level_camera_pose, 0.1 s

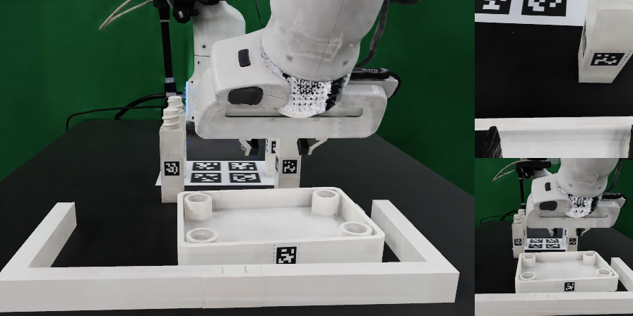R 51 135 520, -9 77 63, 99 1 13, 51. Camera 232, 0 28 96, 100 -1 0
R513534380491577563599501513051

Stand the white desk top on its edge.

R507531382491589544599502516047
